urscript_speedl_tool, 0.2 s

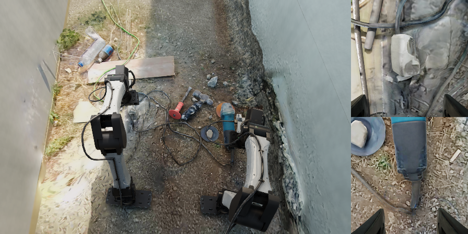R 278 850 334, 1 97 24, 100 1 -8, 50. L -230 885 555, -2 98 18, 99 0 14, 69. Camera 1001, 1 88 48, 100 -1 0

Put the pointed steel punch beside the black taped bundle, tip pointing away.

speedl(in_tool([0.000, 0.002, 0.000, 0.00, 0.00, 0.00]), a=5) # right
rq_move(123) # right
speedl(in_tool([-0.002, 0.001, 0.109, 0.00, 0.01, 0.00]), a=5) # left
rq_move(72) # left
